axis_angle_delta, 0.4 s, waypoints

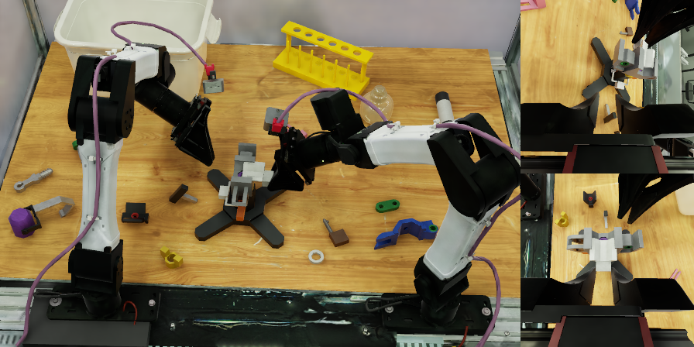R 236 -2 115, 10 86 -51, 99 -10 2, 28. L 312 131 93, -27 -82 -51, -83 -7 55, 32. Camera -668 0 1199, 64 2 -77, 3 -100 0

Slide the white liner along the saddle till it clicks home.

right position: 0.3 1.6 0.0; rotation: 0.84 0.45 0.31 1.5; gripper: 0.0
left position: -0.1 0.1 0.0; rotation: -0.22 -0.21 -0.95 0.4; gripper: 3.3
